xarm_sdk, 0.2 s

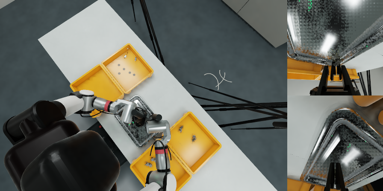R 317 -65 56, 0 0 -100, -86 -51 0, 3. L 297 -32 85, 10 -19 -98, 87 50 -1, 26. Camera 301 -21 1019, 12 14 -98, 78 -63 0
right.set_servo_cartesian([316.7, -64.8, 55.9, -179.9, 0.0, -59.4])
right.set_gripper_position(50)
left.set_servo_cartesian([296.5, -31.6, 84.6, -179.5, 12.2, 120.2])
left.set_gripper_position(450)

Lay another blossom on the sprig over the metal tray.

right.set_servo_cartesian([316.7, -64.9, 55.9, -179.9, 0.0, -59.4])
right.set_gripper_position(0)
left.set_servo_cartesian([289.3, -20.1, 116.6, -179.5, 12.1, 120.2])
left.set_gripper_position(545)
